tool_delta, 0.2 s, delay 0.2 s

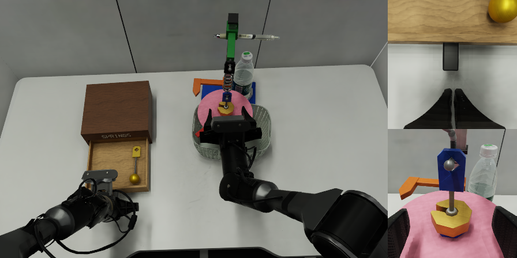R 63 707 432, -5 21 98, 100 -2 5, 73. L -228 843 229, -1 97 24, 100 -1 7, 0. Camera 880, -3 88 48, 100 3 0

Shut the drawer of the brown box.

R525500432500505503501 L536500512500501500500
